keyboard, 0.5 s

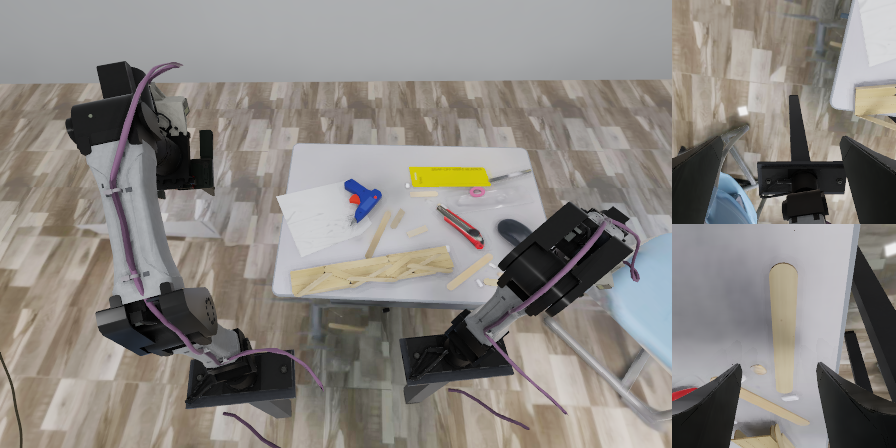R 426 826 350, 7 100 4, -15 5 -99, 56. L -288 546 415, -5 89 45, 100 1 8, 87. Camera 863, -2 85 52, 100 3 0

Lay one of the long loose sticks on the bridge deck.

R> a1 f13 s1 k2 j3 x1
